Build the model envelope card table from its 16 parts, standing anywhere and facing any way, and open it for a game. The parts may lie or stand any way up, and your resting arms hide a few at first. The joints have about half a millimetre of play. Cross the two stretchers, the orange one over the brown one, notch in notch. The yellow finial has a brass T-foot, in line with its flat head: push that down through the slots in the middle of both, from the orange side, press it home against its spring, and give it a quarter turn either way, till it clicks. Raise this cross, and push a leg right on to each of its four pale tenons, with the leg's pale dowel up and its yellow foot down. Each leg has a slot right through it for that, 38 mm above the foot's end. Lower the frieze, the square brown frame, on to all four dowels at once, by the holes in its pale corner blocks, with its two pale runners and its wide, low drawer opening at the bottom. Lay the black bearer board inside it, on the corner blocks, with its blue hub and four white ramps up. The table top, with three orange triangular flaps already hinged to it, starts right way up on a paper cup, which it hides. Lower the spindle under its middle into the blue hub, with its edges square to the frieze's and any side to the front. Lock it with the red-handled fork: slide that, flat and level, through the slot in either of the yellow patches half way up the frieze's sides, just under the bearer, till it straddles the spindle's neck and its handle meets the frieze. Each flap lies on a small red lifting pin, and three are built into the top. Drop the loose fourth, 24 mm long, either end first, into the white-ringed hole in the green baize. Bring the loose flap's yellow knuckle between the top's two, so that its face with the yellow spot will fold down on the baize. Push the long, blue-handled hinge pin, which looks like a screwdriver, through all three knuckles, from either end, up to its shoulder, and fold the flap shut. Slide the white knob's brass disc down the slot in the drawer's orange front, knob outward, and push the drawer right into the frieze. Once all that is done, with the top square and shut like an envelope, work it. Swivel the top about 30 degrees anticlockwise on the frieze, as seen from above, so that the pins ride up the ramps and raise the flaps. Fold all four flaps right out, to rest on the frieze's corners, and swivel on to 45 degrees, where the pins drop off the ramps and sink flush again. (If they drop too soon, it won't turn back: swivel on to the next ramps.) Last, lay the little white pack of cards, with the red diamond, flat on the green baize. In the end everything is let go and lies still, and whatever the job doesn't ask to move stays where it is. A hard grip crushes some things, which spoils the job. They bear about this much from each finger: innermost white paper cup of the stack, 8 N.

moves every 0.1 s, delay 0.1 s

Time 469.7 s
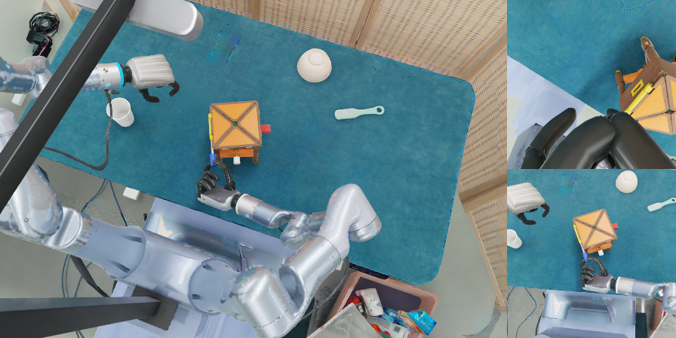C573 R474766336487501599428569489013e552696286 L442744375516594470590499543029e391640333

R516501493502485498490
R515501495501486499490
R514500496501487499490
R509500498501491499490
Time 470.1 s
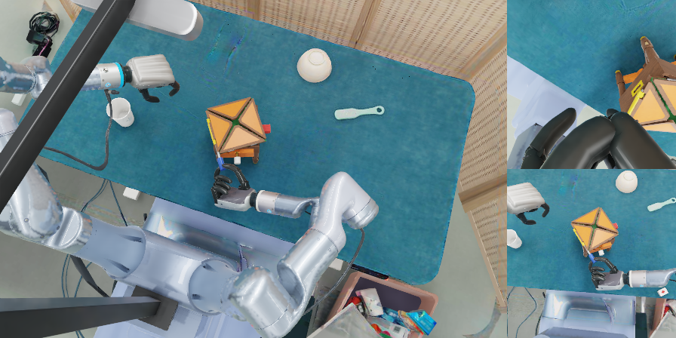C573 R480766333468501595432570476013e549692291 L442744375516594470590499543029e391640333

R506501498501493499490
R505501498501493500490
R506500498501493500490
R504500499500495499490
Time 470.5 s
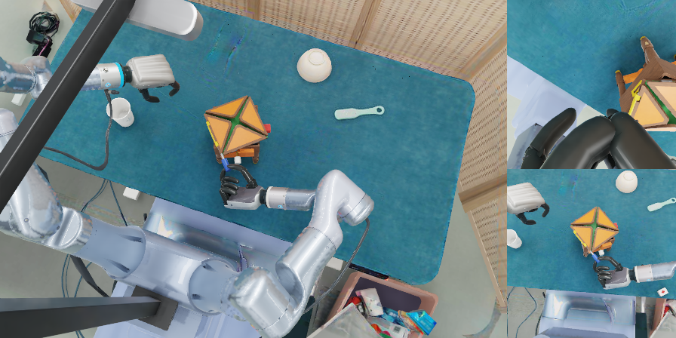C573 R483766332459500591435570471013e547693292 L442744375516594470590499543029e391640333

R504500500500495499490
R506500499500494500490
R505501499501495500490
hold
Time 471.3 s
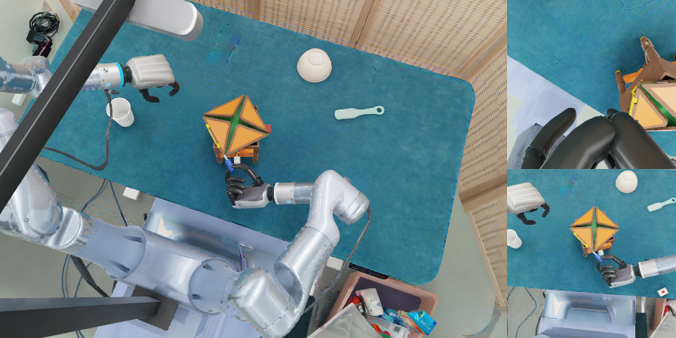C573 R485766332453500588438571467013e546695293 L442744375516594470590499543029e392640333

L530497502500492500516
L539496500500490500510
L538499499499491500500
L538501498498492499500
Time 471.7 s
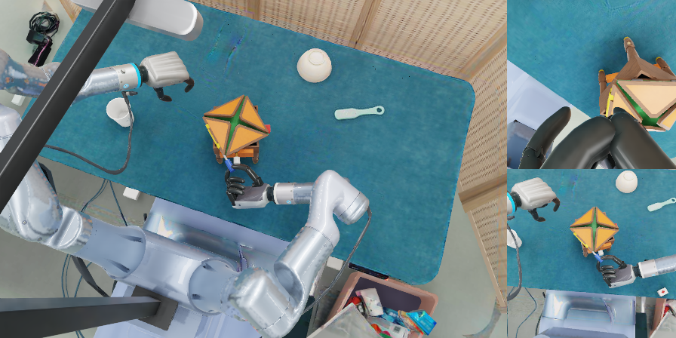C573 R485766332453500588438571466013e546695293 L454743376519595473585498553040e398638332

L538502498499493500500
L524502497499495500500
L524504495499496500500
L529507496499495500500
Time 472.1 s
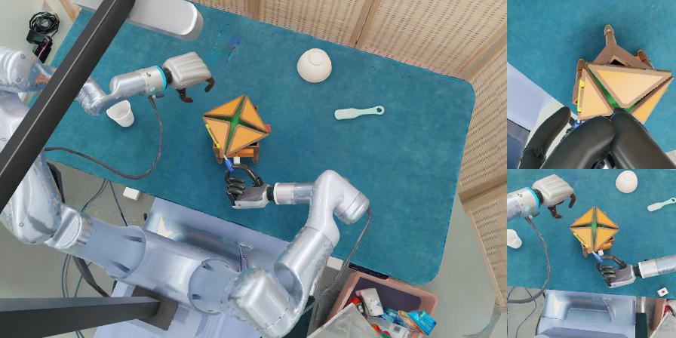C573 R485766332453500588438571466013e546695293 L466743376521594475580498560040e410638332

L538508494499495500500
L523506497500497500500
L522508495500498500500
L525511495500497501500
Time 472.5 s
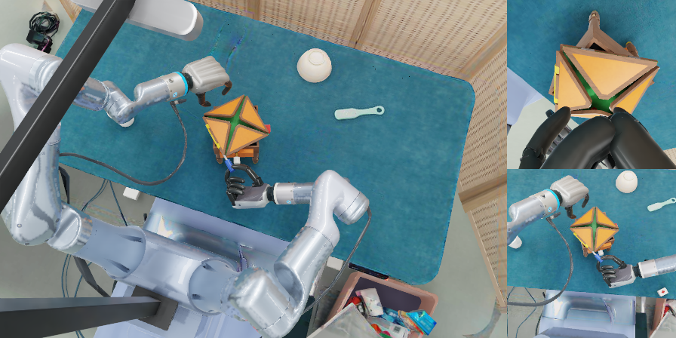C573 R485766332453500588438571466013e546695293 L477746375523594475577498564040e422640330

L529511493500498501500
L522509494499498500500
L516510495
L513510495
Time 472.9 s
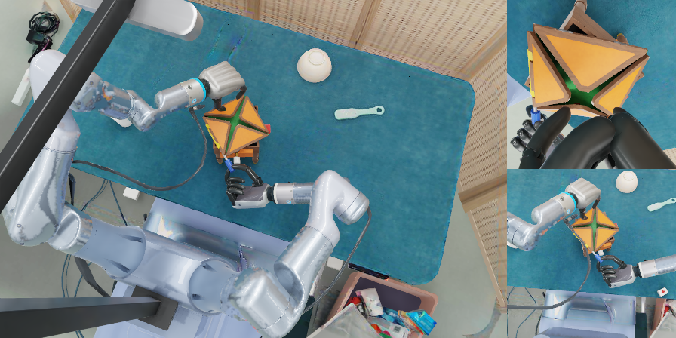C573 R485766332453500588438571466013e546695293 L487749373524594475575498566040e431643328

L511509495500499501500
L509507496
L507506498
L505505499
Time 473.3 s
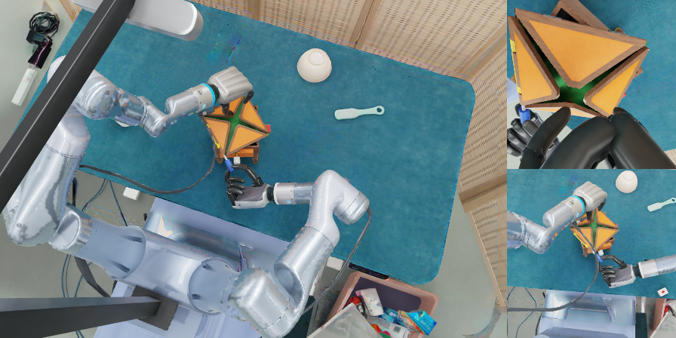C573 R485766332453500588438571466013e546695293 L491752371523594476575499567040e436646326

L505505498
L506505498
L506505498
L504503498
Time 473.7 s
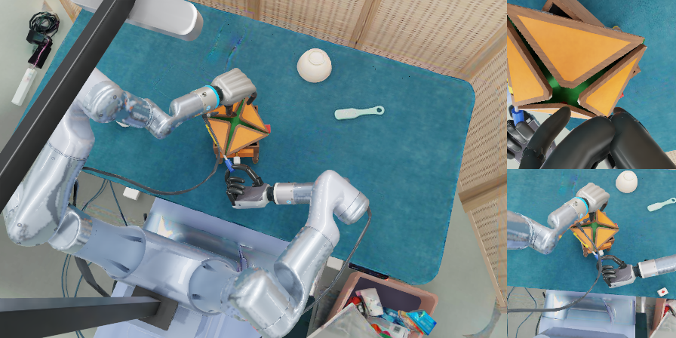C573 R485766332453500588438571466013e546695293 L493754371523594476574499567040e438647326

L501502498
hold
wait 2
L500510498
L499519497500499500500
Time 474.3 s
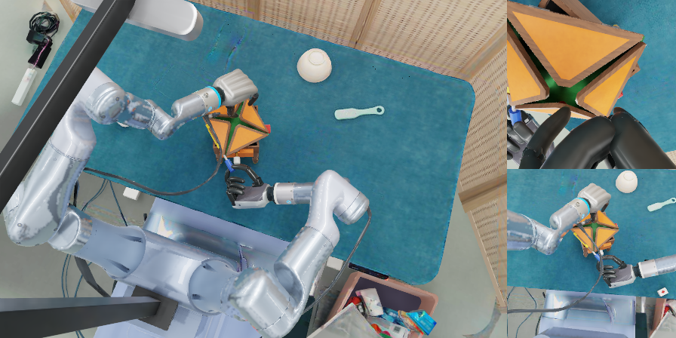C573 R485766332453500588438571466013e546695293 L493755371523594476575499567040e440649326

L498521497
L499517499
L503510502
L505508503
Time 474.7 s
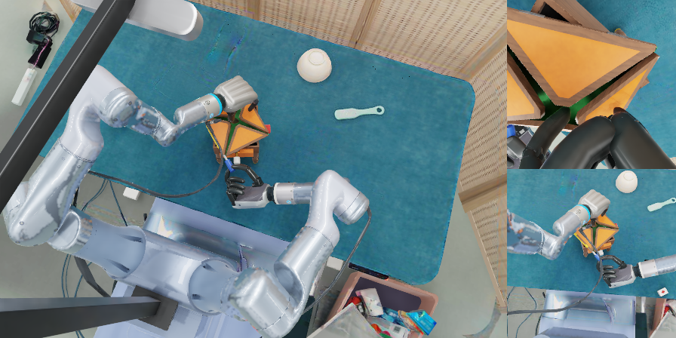C573 R485766332453500588438571466013e546695293 L494762370523594476574499567041e442654327

L508504505
L509503505
L513496507
L515492507
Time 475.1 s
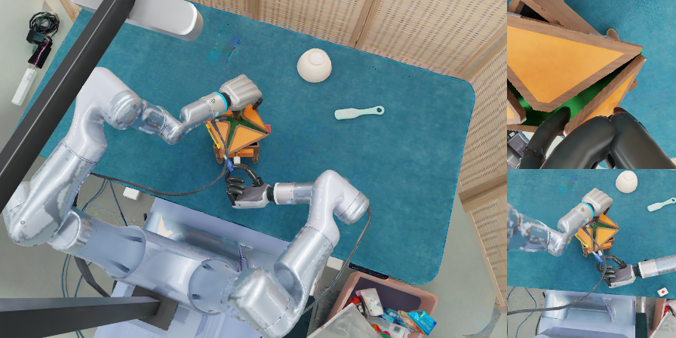C573 R485766332453500588438571466013e546695293 L497762373523594476574499567041e443656326

L517493508
L517496509
L515502508
L513505507
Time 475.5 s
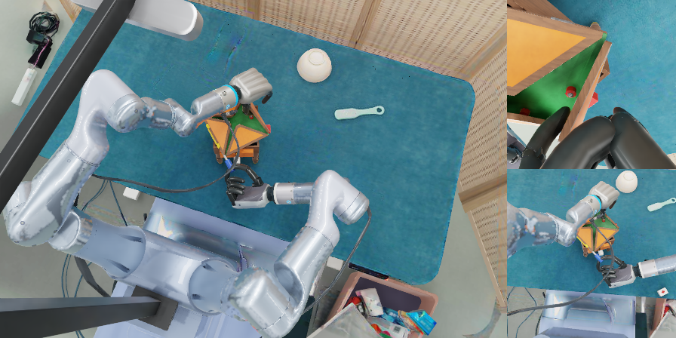C573 R485766332453500588438571466013e546695293 L505760376524594476574498567041e445657325

L509507504
L506508503
L505509504
L505509505
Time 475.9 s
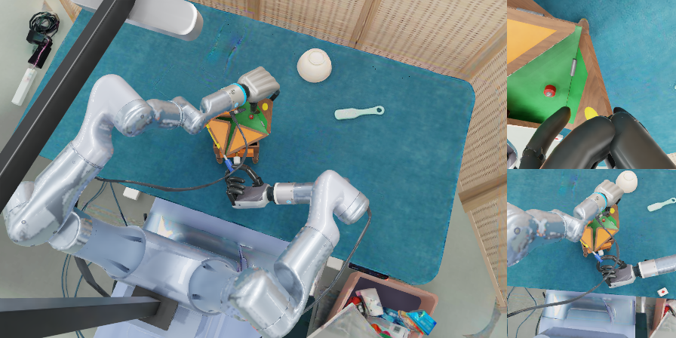C573 R485766332453500588438571466013e546695293 L509762378524594476574498567041e447661325

L506507506
L507505506
L504503504
L504494503
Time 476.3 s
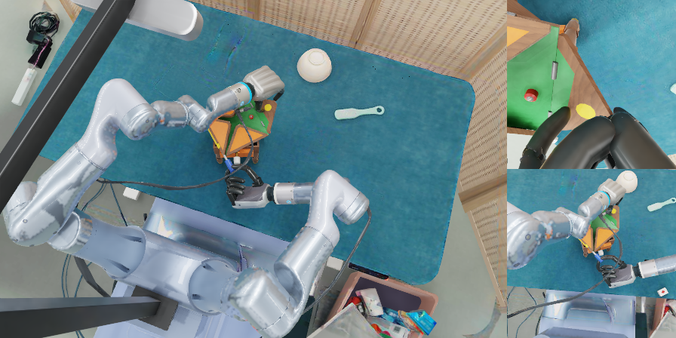C573 R485766332453500588438571466013e546695293 L512764380524594476574498567041e448663325

L505486505
L505486505
L501495503
hold
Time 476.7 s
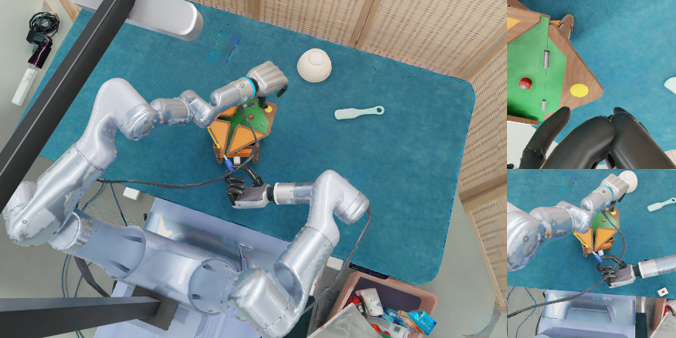C573 R485766332453500588438571466013e546695293 L513760381524594476574499567041e448662324

hold
hold
R500500500500500500537 L497490500
R500500500500500500537 L495479498499501500500
R500499500500500500526 L488473493498504498500
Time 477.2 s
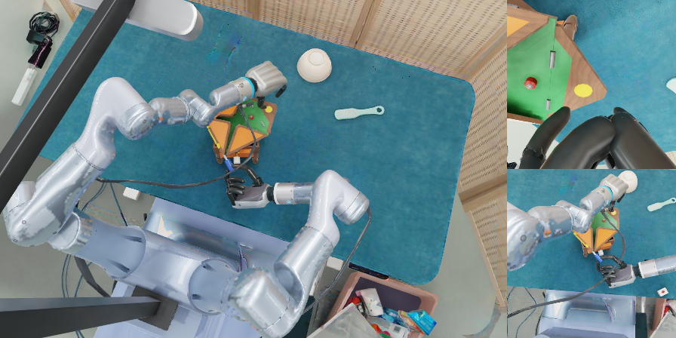C573 R485767332453500588438571467038e546695293 L512757380523594475574500567041e445659325

R499499500500500501506 L480475487497506497500
L479482489498504498500
R503499493 L478485489498504497500
R508499485 L474489484497506497500
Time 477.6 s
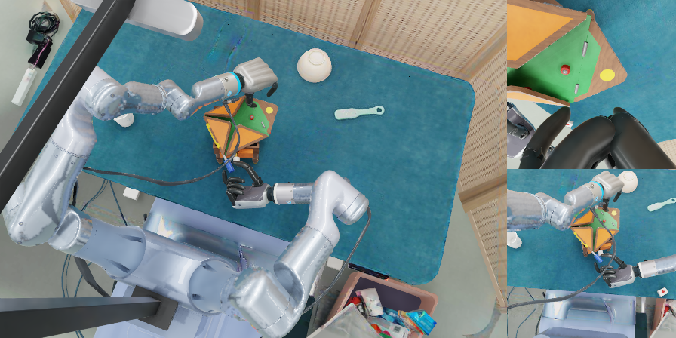C573 R485766331453499588437571467041e546695292 L504750375524592470579500561041e434649330

R511500482 L469491484496506497500
R515499483497502501500 L470495484497506497500
R518498484494505504500 L469500483497506497500
R520499484493506505500 L469502482496506497500
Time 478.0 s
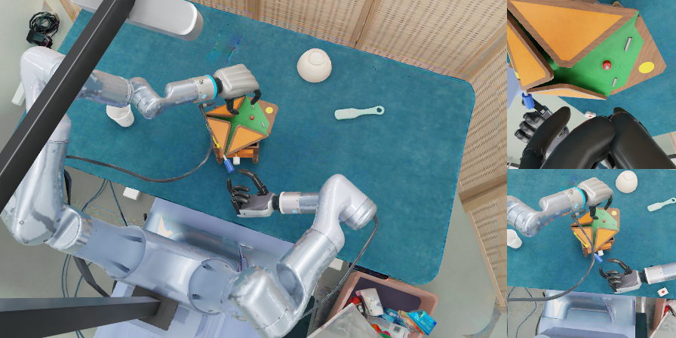C573 R490766325455502589435568466041e550694289 L491748367524590463584500554041e419647336

R519498489491507506500 L472510485497506497500
R518496494490509507500 L475519487497506497500
R514496498493507506500 L482518489497504498500
R511496499491508507500 L492517494
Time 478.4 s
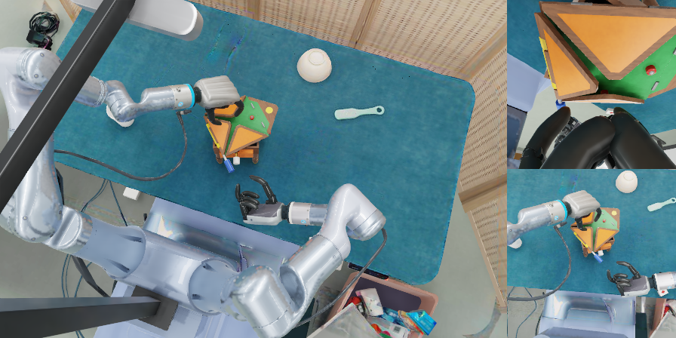C573 R497765321464510593426557465041e554696284 L481754362524587457588500548041e408651340

R511495501489510509500 L500518498
R510493502488511510500 L500519498
R509493505488512510500 L499516499
R506492507487512510500 L498510498
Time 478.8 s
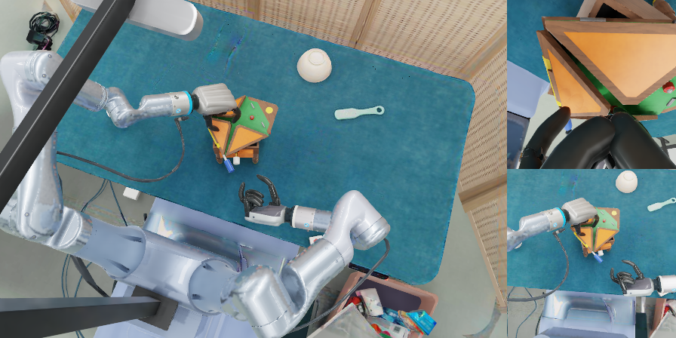C573 R500763323476522595414541469041e556696281 L481761361524587457588499547041e407657343

R505492507487511510500 L495507498
R504491509488511510500 L490504498
R503491510488512510500 L486502498
R501491511488512510500 L482496499
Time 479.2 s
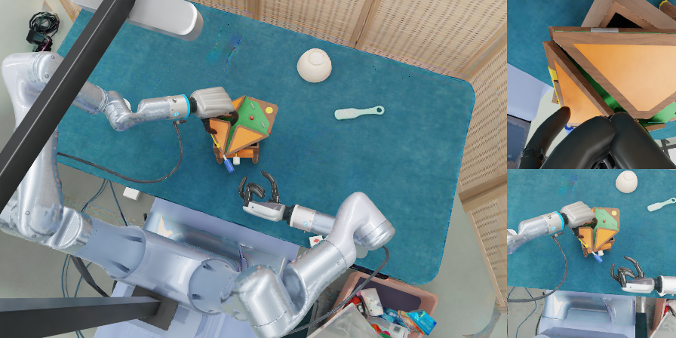C573 R502760326487537592405523478041e557694280 L478763361524587457588499547041e405658343

R500492512488512510500 L481491499
R499492513488511510500 L480492498
R499492513488511510500 L479495497
R498492513488511509500 L481500495
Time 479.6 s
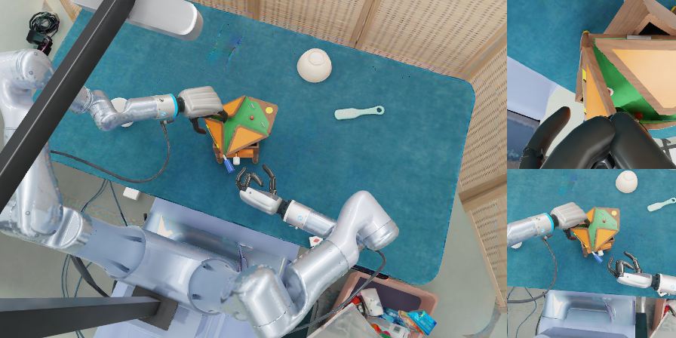C573 R502757331495552585401505491041e558691280 L470760359524587457588499547041e400656343

R497492513487511509500 L485503494
R496491514487511510500 L489505494
R496491515488511510500e502488500 L491506496e490506501
R496492515488511510500e502489500 L493507496
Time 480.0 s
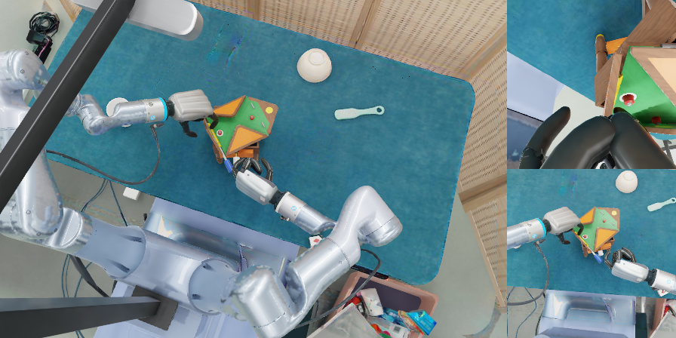C573 R500755336500567574401491507041e558686281 L465762358524587457588499548041e396657343

R496492515488512510500 L493507494
R495492515488511510500 L492505493
R493492515487511510500 L490504493
R494492516487511509500 L490494494
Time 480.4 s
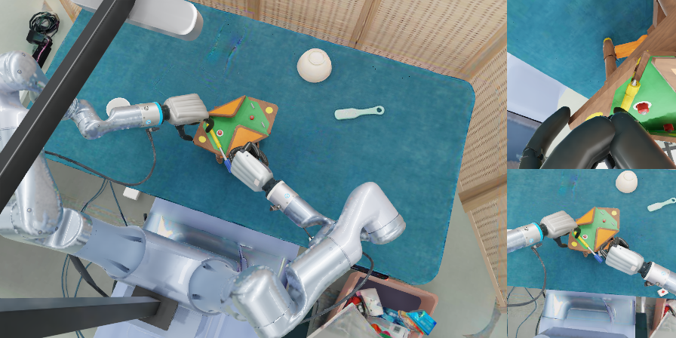C573 R499753342500580560406480527041e558682282 L462764356524587457588499548041e393657342

R493492515488511510500 L491484495
R493492516488511510500 L487476500
R492493516487511510500 L484473502
R492493515489509509500 L479475511
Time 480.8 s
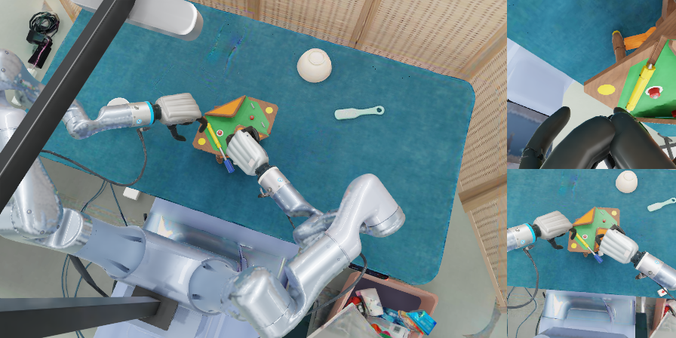C573 R497751349497590544415474546041e556677285 L457756355525586456588499548041e388652339

R493494513490508508500 L476478516
R495495511492507506500 L476483518
R495494510493506505500 L475485517
R494495510493506506500 L472486516
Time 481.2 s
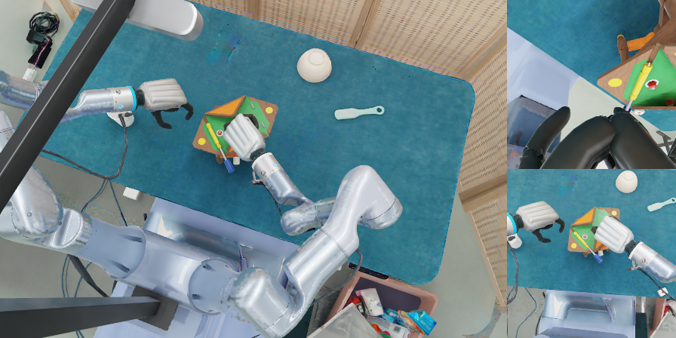C573 R495749353492594532423473559041e553672288 L448748361525586456588499548041e383644333

R494495511493507506500 L469485518
R496497507495504504500 L480490511
R495496508494505505500 L480490511
R496497512491508507500 L476487512
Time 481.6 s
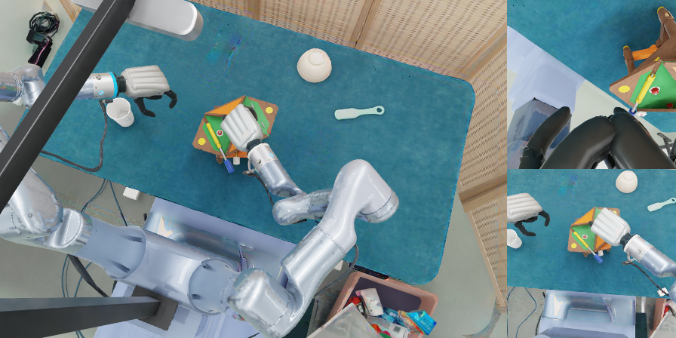C573 R494749356487596524431474568041e551669290 L439743366525586456588499548041e380641330

R494495511493506506500 L475489514
R494495512492507506500 L488495505
R494496515489510508500 L498498500
R493495518489511509500
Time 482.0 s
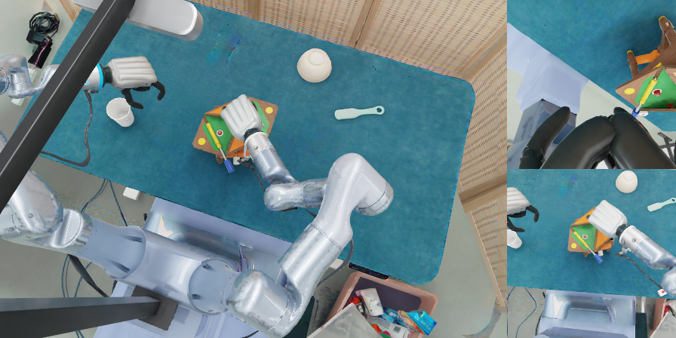C573 R492748361478597512443478579041e546664292 L433741369524587457588499548041e379640329

R492496517489511509500
R493497516488511509500
R492497517488510510500
R494499516489510509500
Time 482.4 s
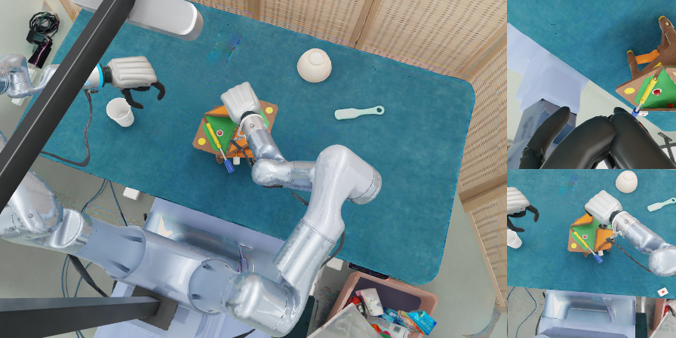C573 R489748366466594498459487590041e541659295 L433740369524587457588499548041e379640329

R495501513490509508500
R496502509493506506500
R498505505495504504500
R499506504495504503500
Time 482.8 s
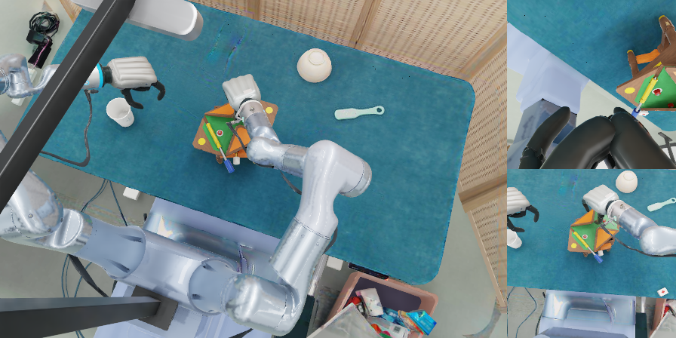C573 R488749370457590492470493595041e537657297 L433740369524587457588499548041e379640328

R499507503495504503500
R499507504496504503500
R500507503496504503500
R500505502497502502500
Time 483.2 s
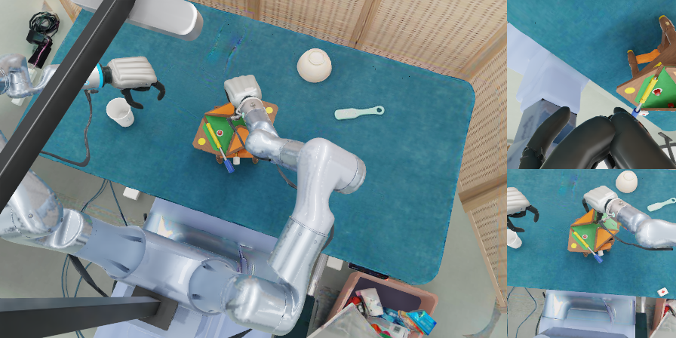C573 R488752371452587489475498597041e535658298 L433740369524587457588499548041e379640328

R500502501
hold
hold
hold
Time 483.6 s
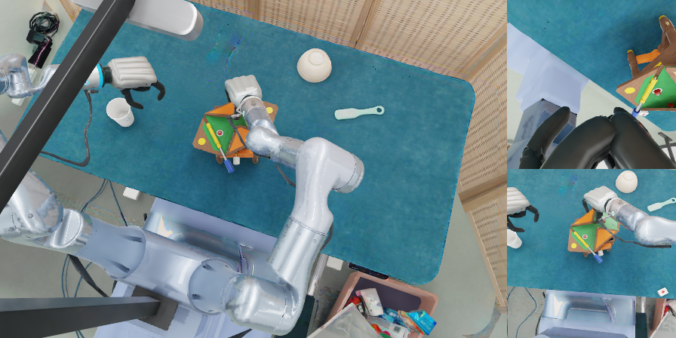C573 R488752372451587488476499597041e535659299 L433740369524587457588499548041e379640328

R500509500
R500518500
R500520500
R500515501
R499509504
